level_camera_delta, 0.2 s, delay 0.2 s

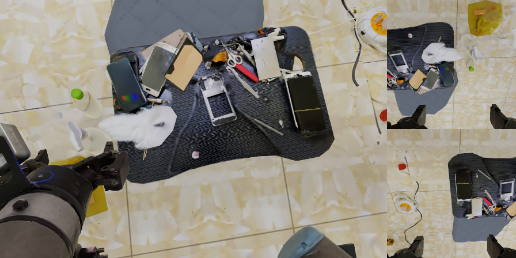R 443 480 99, -4 87 50, -99 1 -10, 88. L -139 490 31, -7 88 47, -99 -1 -12, 88. Camera 915, 6 99 13, 100 -6 0

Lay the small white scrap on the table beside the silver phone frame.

R480544506492515500460
